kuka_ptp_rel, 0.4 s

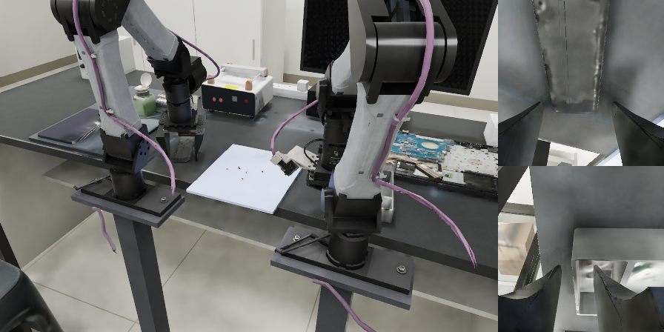R joints 24 72 31 -50 0 -73, 148 -204 24, -2 -2 -100, 99 12 -2, 31. L joints 1 83 37 -36 -4 -24, 203 232 15, 13 7 -99, 43 -90 -1, 66. Camera -498 -279 491, 78 36 -52, 42 -91 0

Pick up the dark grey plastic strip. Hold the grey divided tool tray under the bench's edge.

R: PTP_REL {A1 0.11, A2 -0.56, A3 -0.22, A4 0.01, A5 0.01, A6 0.15}
R: GRIP(0.0)
L: PTP_REL {A1 -0.01, A2 -0.01, A3 -0.06, A4 0.31, A5 0.16, A6 -0.07}
L: GRIP(6.4)
